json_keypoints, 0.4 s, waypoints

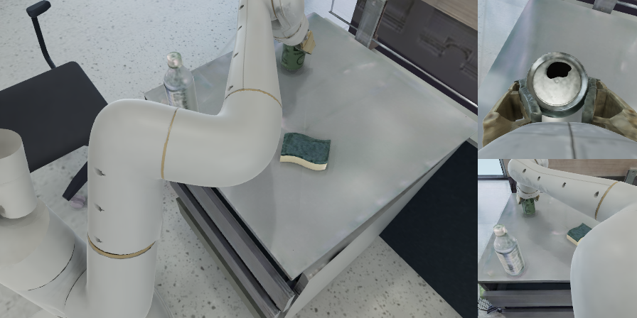R 758 117 79, 60 21 -77, 33 -94 0, 70. Camera 170 -408 669, 34 45 -83, 80 -61 0
{"arm": {"points": [685.6, 91.8, 171.8, 742.7, 159.5, 79.2, 772.8, 74.7, 79.5]}}

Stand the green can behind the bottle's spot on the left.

{"arm": {"points": [685.6, 92.1, 166.5, 748.5, 144.5, 74.3, 767.5, 90.8, 74.3]}}
